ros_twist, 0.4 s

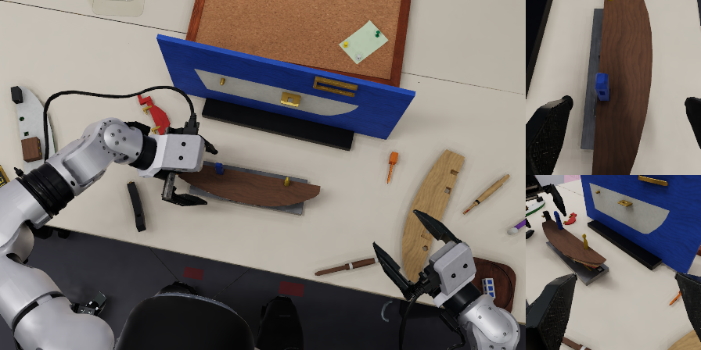R 247 -219 156, 65 73 -21, 75 -67 -2, 74. L 291 79 92, 3 -72 -69, -100 -5 1, 80. Camera 82 -54 940, 26 5 -96, 20 -98 0

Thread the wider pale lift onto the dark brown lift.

right_twist: {linear: {x: 0.078, y: -0.050, z: -0.098}, angular: {x: -0.13, y: 0.58, z: -0.68}}
right_gripper: {position: 0.073}
left_twist: {linear: {x: -0.040, y: 0.155, z: 0.071}, angular: {x: -0.59, y: -0.16, z: 0.59}}
left_gripper: {position: 0.081}
